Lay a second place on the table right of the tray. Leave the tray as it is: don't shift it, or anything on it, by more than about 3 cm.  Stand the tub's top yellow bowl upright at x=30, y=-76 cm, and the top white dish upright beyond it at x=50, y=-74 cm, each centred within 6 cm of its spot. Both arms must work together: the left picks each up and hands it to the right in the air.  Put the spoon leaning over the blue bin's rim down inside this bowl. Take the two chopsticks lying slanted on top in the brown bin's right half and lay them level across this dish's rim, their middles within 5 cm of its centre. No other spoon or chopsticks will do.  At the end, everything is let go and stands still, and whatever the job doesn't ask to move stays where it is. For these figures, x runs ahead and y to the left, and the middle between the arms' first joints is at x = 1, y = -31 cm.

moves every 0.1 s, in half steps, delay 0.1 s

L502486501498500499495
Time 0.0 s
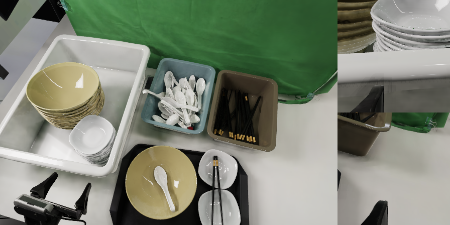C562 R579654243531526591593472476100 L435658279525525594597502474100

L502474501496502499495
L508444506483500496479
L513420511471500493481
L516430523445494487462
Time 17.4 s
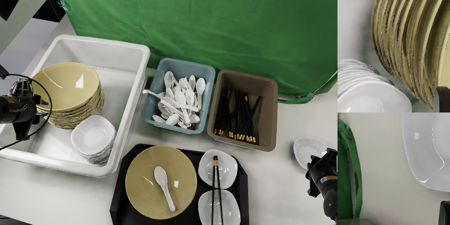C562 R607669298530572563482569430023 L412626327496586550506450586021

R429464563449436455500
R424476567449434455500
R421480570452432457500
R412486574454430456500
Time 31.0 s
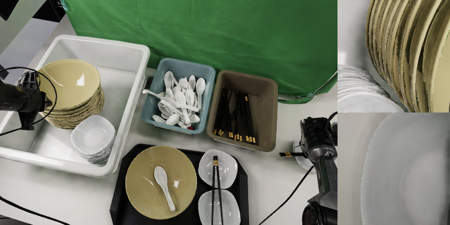C562 R621689305542591499498500400011 L411630333496590544506456590000

R500494500
R500496500 L500498500500500500514
R502496500 L500498500500500500512
L500500500500500500507
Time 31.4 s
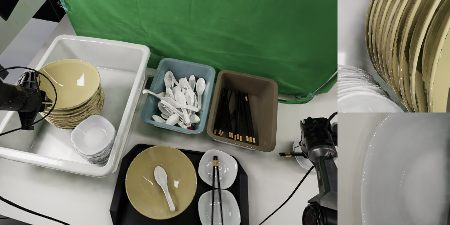C562 R621689305542591499498500400011 L411630333496590544506456590007

hold
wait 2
L501508498502500501500
L503516495507500502500
L503524495509500502500
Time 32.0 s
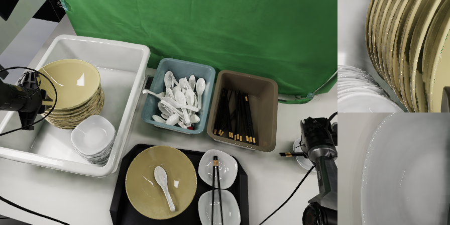C562 R621688305542591499498500400011 L411631333495590544506456590011

L505520495513502503500
L503508497511502501500
L502498500509500502500
L502492500506500500500
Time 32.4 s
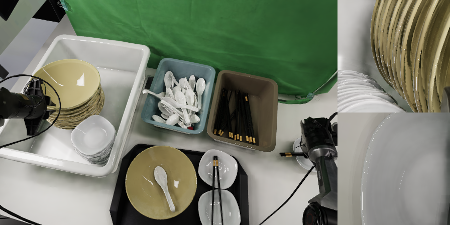C562 R621688305542591499498500400011 L411635332495588547507454588011

L502492500
L502494500
L502494500
L502496500
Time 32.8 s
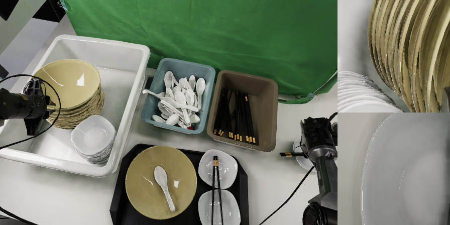C562 R621688305542591499498500400011 L411634333495588548507452588011

hold
hold
hold
hold
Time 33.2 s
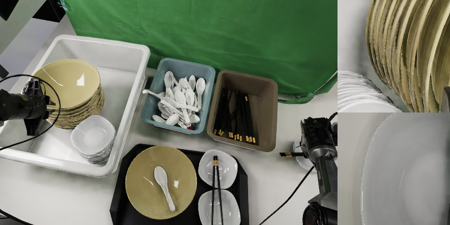C562 R621688305542591499498500400011 L412634332495587549507451587011

L499508502
L499514504
L498522509
L498526515
L498526517
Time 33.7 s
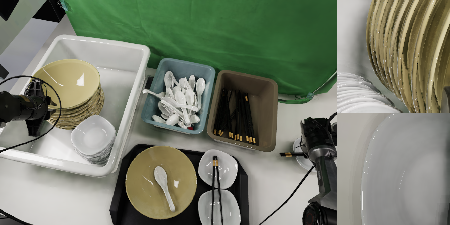C562 R621688305542591499498500400011 L412635333495587550507451587011

L498530517
L499526511
L498524509
L499522502496500501488
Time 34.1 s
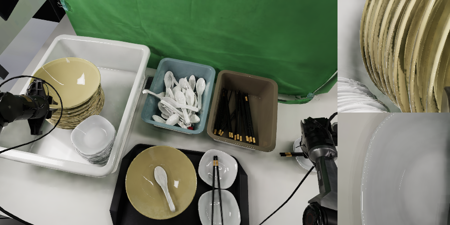C562 R621688305542591499498500400011 L411636335494586551507449586011

L498522500494500500488
L498520500
L498518500
L498518500
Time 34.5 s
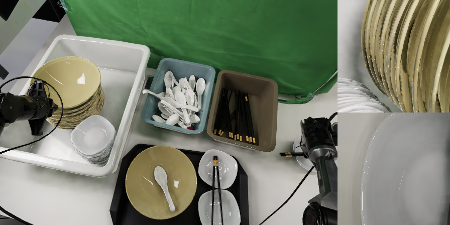C562 R621688305542591499498500400011 L411637335494586551507449586000

L498518500
L498518500
L498516500
L498512500
L500506500
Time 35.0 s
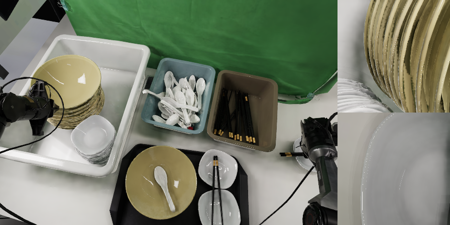C562 R621688305542591499498500400011 L411639335495587550507451587000

hold
hold
hold
L500498500488502503514
L500496500477504506508
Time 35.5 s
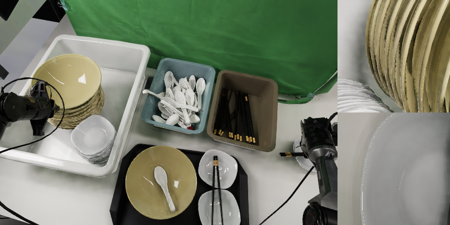C562 R621688305542591499498500400011 L411640335495587549507452587002

L500494502472504505513
L500492500475506506509
L502488500485506506506
L501488496493504504500
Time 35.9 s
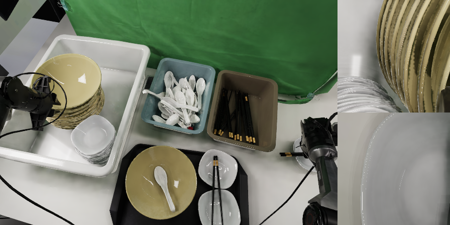C562 R621688305542591499498500400011 L411641336494593536509465593016

L501488498
L501488498
L500488498
L500488498
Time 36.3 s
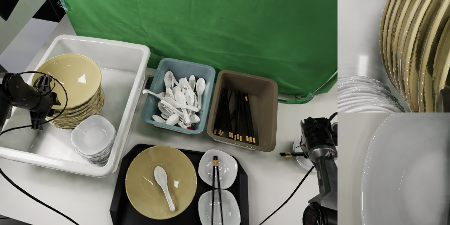C562 R621688305542591499498500400011 L411641336494594534509467594017

L500490498
L500492500
L500494500
L500496500
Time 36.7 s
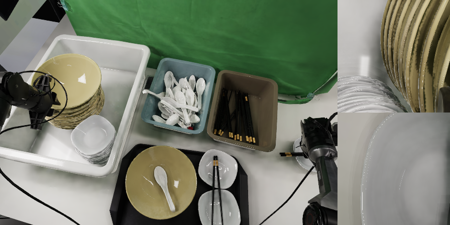C562 R621688305542591499498500400011 L412641336493594533510468594017

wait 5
L500496502
L501496504
L501500506
L500506506
L500512508
L499518511
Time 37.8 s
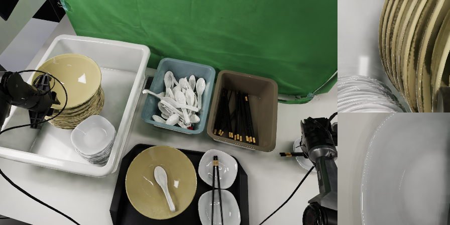C562 R621688305542591499498500400011 L412640336493594534511467594017

L499522513
L499528513
L498526509
L498524507
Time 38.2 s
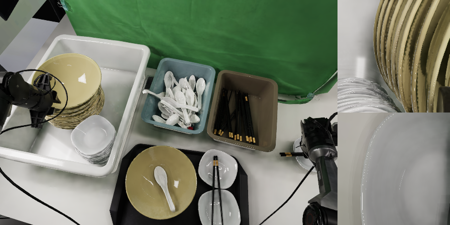C562 R621688305542591499498500400011 L412640337493593535511465593017

L499524502496500499492
L498524499496500499492
L497522497496500499486
L497520497498498500490
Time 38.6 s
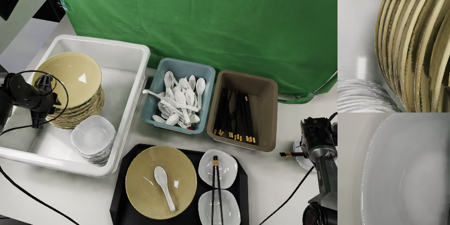C562 R621688305542591499498500400011 L412642337493594535511466593005

L498516499
L498514500
L498510500
L500510500
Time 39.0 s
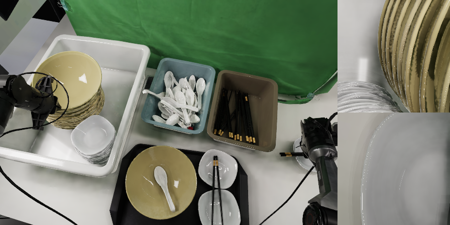C562 R621688305542591499498500400011 L411643337493594535512466593000

L500508500
L500508500
L500506500
hold
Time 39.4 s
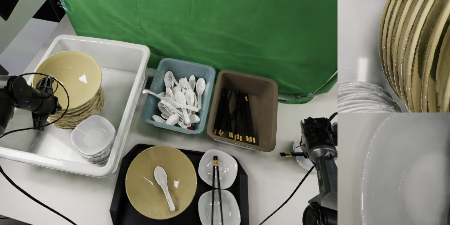C562 R621688305542591499498500400011 L411643337493594535511466594000

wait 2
L500492500502500500500
L502482500504498499500
L501464518517496496500
L501446537530492495500
L503436578544488493500
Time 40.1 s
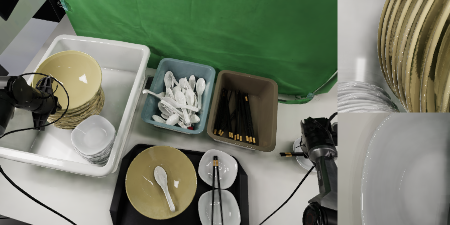C562 R621688305542591499498500400011 L411643338493593537509464593000

L503432611552486493500
L508446636550486493500
L509468650543488497500
L510480652537488499500
